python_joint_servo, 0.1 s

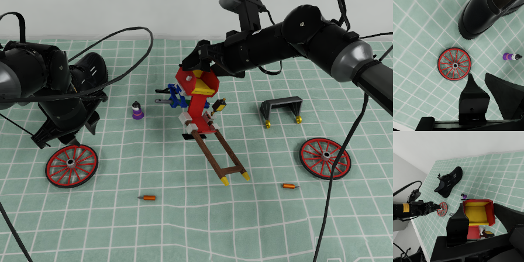R joints 22 123 -117 45 48 -16, 499 35 182, 37 71 -60, 45 -70 -55, 72. L joints -6 103 -76 3 53 -53, 397 272 96, 21 4 -98, 70 -70 13, 28. Camera 12 52 577, 63 -1 -77, -1 -100 1
right.servo_j([0.380, 2.155, -2.036, 0.791, 0.835, -0.277])
right.gripper.move(0.072)
left.servo_j([-0.113, 1.791, -1.335, 0.054, 0.934, -0.933])
left.gripper.move(0.028)

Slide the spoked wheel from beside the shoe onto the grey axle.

right.servo_j([0.356, 2.180, -2.069, 0.900, 0.915, -0.370])
right.gripper.move(0.032)
left.servo_j([-0.084, 1.785, -1.299, 0.078, 0.946, -0.828])
